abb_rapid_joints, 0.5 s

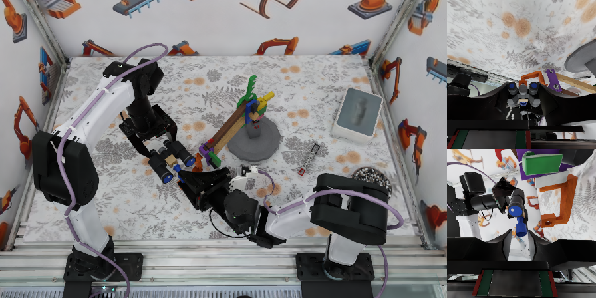R joints 74 96 28 63 34 104, 188 88 163, 77 63 -8, -16 8 -98, 39. L joints -19 104 94 -81 4 -56, 282 160 151, -5 -9 -99, 62 -79 4, 66. Camera -177 -3 948, 50 -1 -87, 0 -100 1
T_ROB_R: MoveAbsJ [73.8,96.4,28.1,62.9,33.5,103.5], vmax, fine, tool0;
T_ROB_R: g_MoveTo 38.8;
T_ROB_L: MoveAbsJ [-19.2,104.2,93.9,-80.9,4.2,-56.2], vmax, fine, tool0;
T_ROB_L: g_MoveTo 65.5;

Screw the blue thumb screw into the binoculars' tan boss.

T_ROB_R: MoveAbsJ [72.9,96.9,28.3,62.5,32.8,101.9], vmax, fine, tool0;
T_ROB_L: g_MoveTo 25.2;
